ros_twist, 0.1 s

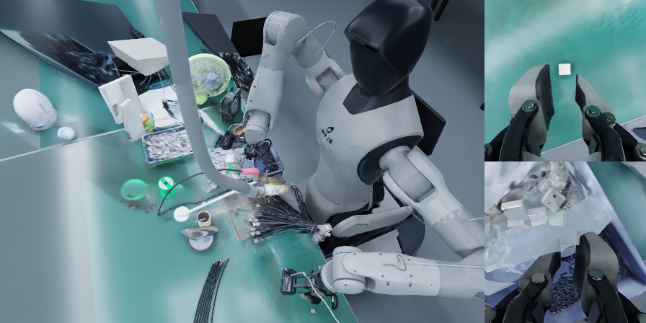R 313 -204 22, 5 -20 -98, -58 -80 13, 11. L 340 365 47, 27 -13 -96, -45 -89 -1, 20. Camera 621 552 1121, -20 -55 -81, -94 34 0

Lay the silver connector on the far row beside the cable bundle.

right_twist: {linear: {x: 0.000, y: 0.000, z: 0.000}, angular: {x: 0.00, y: 0.00, z: 0.00}}
right_gripper: {position: 0.000}
left_twist: {linear: {x: 0.004, y: -0.005, z: 0.014}, angular: {x: -0.03, y: -0.01, z: 0.00}}
left_gripper: {position: 0.019}
